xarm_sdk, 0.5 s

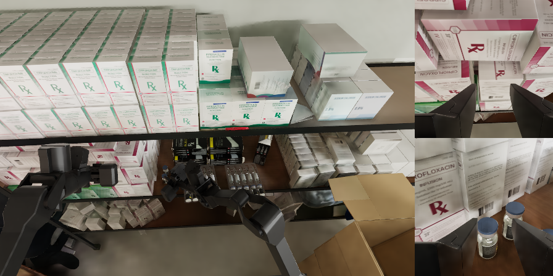R 440 99 69, 57 74 -35, 79 -62 -3, 29. L 344 293 282, 74 -2 -67, -4 -100 -1, 28. Camera -44 -36 853, 66 -4 -75, -6 -100 0
right.set_servo_cartesian([440.3, 98.7, 69.3, -175.8, -69.8, 47.9])
right.set_gripper_position(287)
left.set_servo_cartesian([343.8, 292.8, 281.8, -179.4, -47.9, -2.7])
left.set_gripper_position(280)

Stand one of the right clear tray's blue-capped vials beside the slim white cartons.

right.set_servo_cartesian([435.6, 67.7, 70.8, -171.6, -63.5, 41.1])
right.set_gripper_position(236)
left.set_servo_cartesian([329.1, 271.2, 264.6, -179.6, -44.1, -1.8])
left.set_gripper_position(231)
